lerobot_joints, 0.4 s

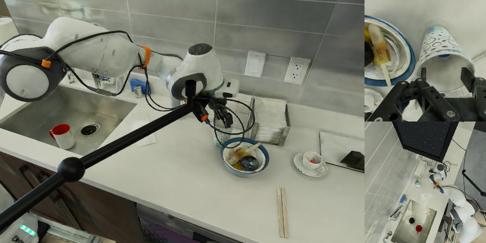R joints -39 36 -10 -86 7 143 -1, 550 -578 120, 22 -26 -94, 75 66 -1, 56. Camera -161 -637 722, 72 23 -65, 30 -95 -1
{"j1.pos": -38.5, "j2.pos": 36.4, "j3.pos": -9.5, "j4.pos": -86.4, "j5.pos": 7.4, "j6.pos": 143.1, "j7.pos": -0.7, "grip.pos": 66}

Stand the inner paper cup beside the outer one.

{"j1.pos": -38.6, "j2.pos": 36.8, "j3.pos": -9.3, "j4.pos": -87.2, "j5.pos": 7.5, "j6.pos": 144.2, "j7.pos": -0.8, "grip.pos": 66}
